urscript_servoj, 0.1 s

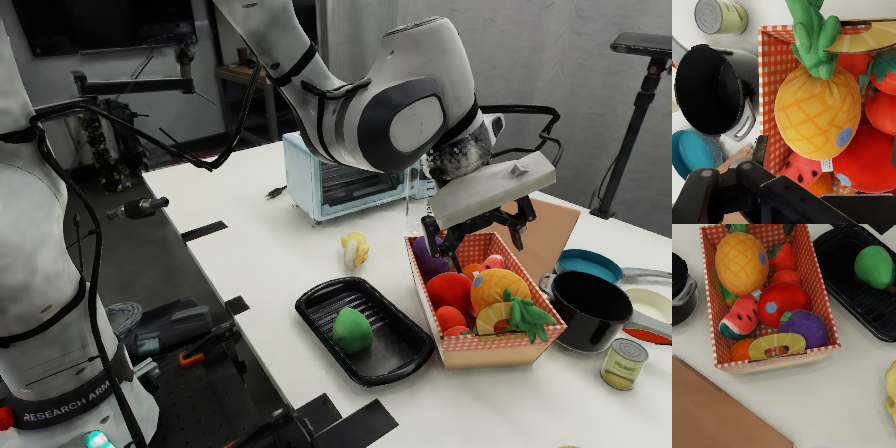R joints -6 4 -12 -141 -17 167 -61, 542 -171 163, 32 -19 -93, -80 46 -38, 88. Camera 95 -462 512, 46 74 -50, 83 -55 -4
servoj([-0.1101, 0.0621, -0.2009, -2.4669, -0.2947, 2.9062, -1.0692])
rq_move(0)

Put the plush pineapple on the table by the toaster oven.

servoj([-0.1284, 0.1890, -0.1940, -2.4154, -0.2710, 2.9801, -1.0829])
rq_move(1)
